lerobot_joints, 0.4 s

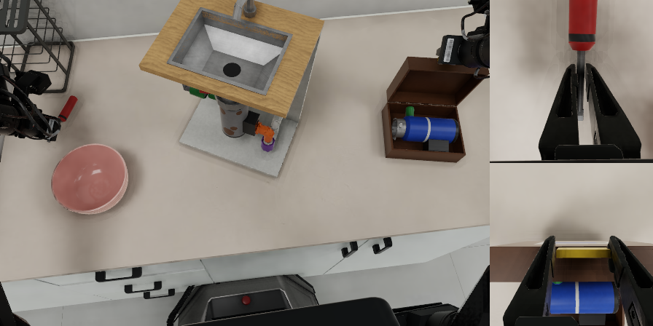R joints -13 125 -95 22 0 -1, 493 -451 185, 61 -13 -78, -22 -98 0, 40. L joints 8 145 -108 28 -13 30, 522 381 45, 40 -17 -90, -40 -92 0, 5. Camera 54 20 763, 41 -6 -91, -14 -99 0
{"right_j1.pos": -12.7, "right_j2.pos": 124.6, "right_j3.pos": -94.5, "right_j4.pos": 22.3, "right_j5.pos": -0.3, "right_j6.pos": -0.8, "right_grip.pos": 39, "left_j1.pos": 8.4, "left_j2.pos": 145.1, "left_j3.pos": -107.9, "left_j4.pos": 28.5, "left_j5.pos": -13.1, "left_j6.pos": 29.7, "left_grip.pos": 5}

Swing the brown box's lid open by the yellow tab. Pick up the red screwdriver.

{"right_j1.pos": -12.8, "right_j2.pos": 131.4, "right_j3.pos": -105.1, "right_j4.pos": 26.0, "right_j5.pos": -0.1, "right_j6.pos": -0.6, "right_grip.pos": 33, "left_j1.pos": 8.4, "left_j2.pos": 145.1, "left_j3.pos": -107.9, "left_j4.pos": 28.5, "left_j5.pos": -13.1, "left_j6.pos": 29.7, "left_grip.pos": 0}
